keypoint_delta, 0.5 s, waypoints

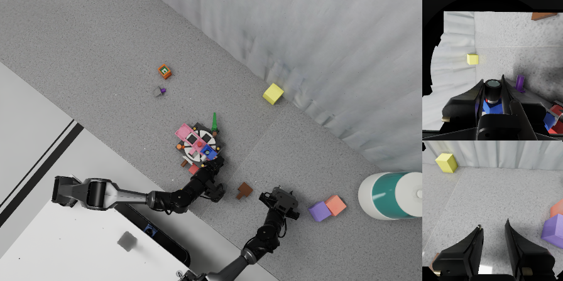R 270 1418 50, 37 64 67, 87 1 -49, 35. L 40 1409 153, 60 50 62, -33 86 -38, 27. Camera 1503, 1 99 16, 100 -1 0

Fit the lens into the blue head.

R500500500504500498496500502 L496500510503475515485522494
